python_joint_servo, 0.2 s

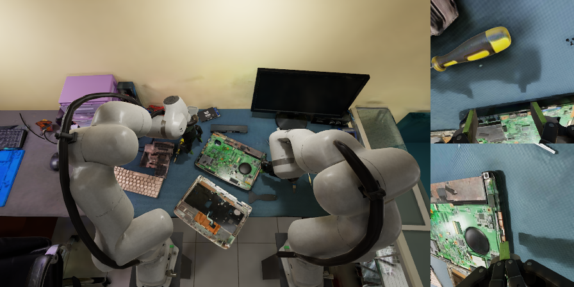R joints -7 0 27 -160 102 160 -49, 355 -168 49, 23 45 -87, -41 -76 -50, 0. L joints 30 26 -41 -131 6 146 -72, 488 161 38, -13 -22 -97, 86 -51 0, 78. Camera -118 33 1178, 48 2 -88, 1 -100 -2
right.servo_j([-0.116, 0.006, 0.468, -2.801, 1.773, 2.794, -0.850])
right.gripper.move(0.000)
left.servo_j([0.526, 0.461, -0.712, -2.286, 0.109, 2.543, -1.252])
left.gripper.move(0.078)

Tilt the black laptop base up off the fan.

right.servo_j([-0.116, 0.048, 0.462, -2.781, 1.818, 2.804, -0.911])
left.servo_j([0.513, 0.484, -0.697, -2.283, 0.127, 2.561, -1.263])
